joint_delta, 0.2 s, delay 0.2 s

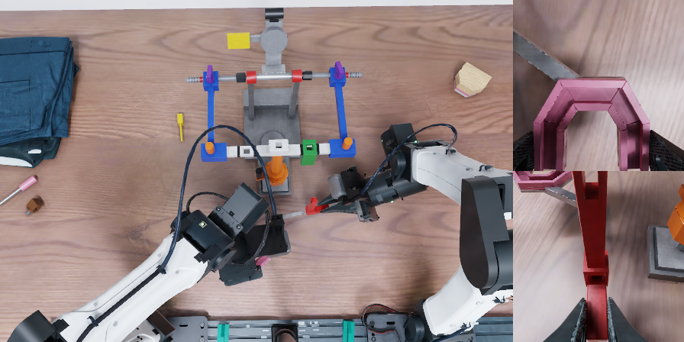R joints 6 106 51 -44 -60 -101, 239 -81 60, -17 85 -50, 98 19 -1, 12. L joints -44 72 39 -45 11 34, 148 72 67, 4 -28 -96, -98 -20 2, 68. Camera 22 55 891, 33 0 -94, -1 -100 0

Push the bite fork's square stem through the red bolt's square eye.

R500498500500500500488 L488530531461474502460
